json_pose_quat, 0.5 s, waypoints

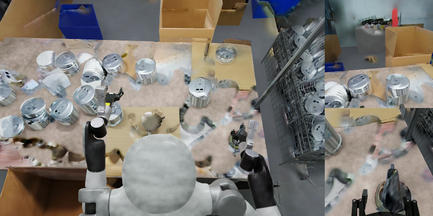R 335 -442 150, 71 -20 -67, -31 -95 -5, 62. L 563 223 312, 94 -16 -29, -17 -98 -1, 69. Camera -34 -21 1328, 42 0 -91, -5 -100 -2
{"right": {"position": [0.335, -0.442, 0.150], "rotation": [0.040, 0.902, -0.153, 0.402], "gripper": 0.062}, "left": {"position": [0.563, 0.223, 0.312], "rotation": [0.046, 0.800, -0.074, 0.594], "gripper": 0.069}}

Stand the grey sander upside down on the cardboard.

{"right": {"position": [0.317, -0.462, 0.151], "rotation": [0.062, 0.909, -0.149, 0.383], "gripper": 0.063}}
